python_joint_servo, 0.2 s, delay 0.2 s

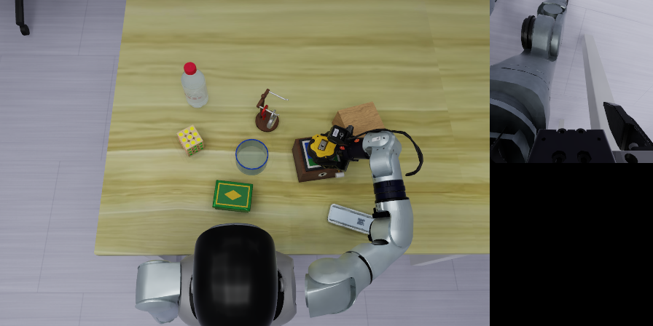R joints -44 -59 28 21 22 28 74, 340 -182 106, 27 65 -71, -93 37 -1, 69. L joints 12 4 24 80 11 -24 -9, 39 211 -256, 38 8 -92, -25 97 -2, 80. Camera -32 7 975, 35 0 -94, 4 -100 2
right.servo_j([-0.776, -1.024, 0.480, 0.361, 0.380, 0.497, 1.297])
right.gripper.move(0.069)
left.servo_j([0.205, 0.063, 0.424, 1.397, 0.200, -0.411, -0.165])
left.gripper.move(0.080)

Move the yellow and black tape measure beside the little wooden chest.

right.servo_j([-0.860, -0.995, 0.428, 0.469, 0.384, 0.622, 1.159])
right.gripper.move(0.050)
